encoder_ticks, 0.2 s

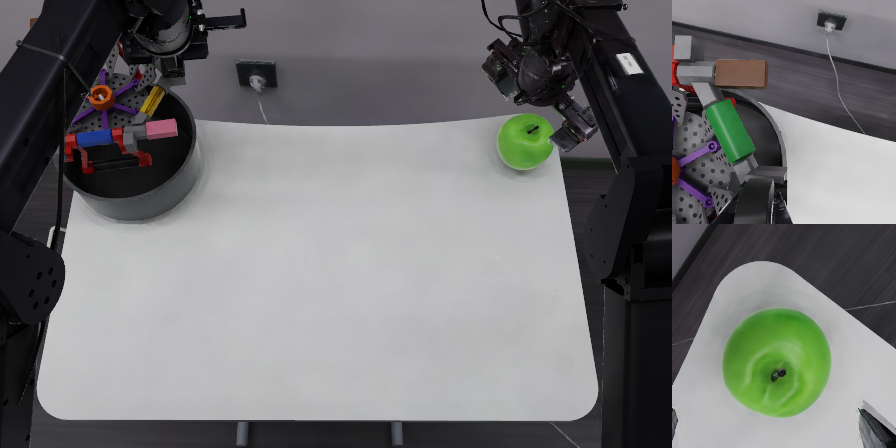R joints 5 142 133 -71 11 58, 521 -292 111, 14 -17 -97, -81 -59 -1, 87. L joints -21 131 140 -72 -21 -27, 523 170 245, 47 17 -87, 20 -98 -8, 12. Camera 19 -13 841, 42 -2 -91, 0 -100 2
2106,3665,3559,1237,2170,2705,87,1808,3534,3641,1224,1815,1745,12

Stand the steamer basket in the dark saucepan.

2105,3661,3553,1231,2166,2699,88,1805,3524,3608,1246,1814,1742,0
